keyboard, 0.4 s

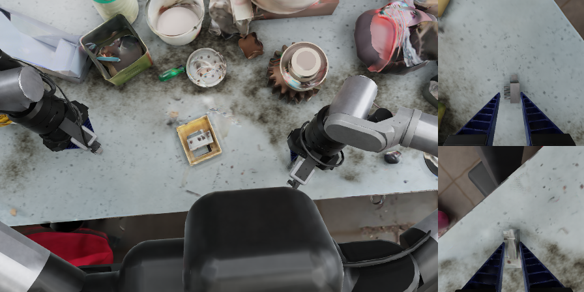R 199 995 111, -19 94 -30, -83 1 55, 27. L -326 966 164, 28 94 -19, -56 -1 -83, 38. Camera 1024, 0 99 15, 100 0 0

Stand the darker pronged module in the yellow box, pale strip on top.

R> r12 x27 L> x1
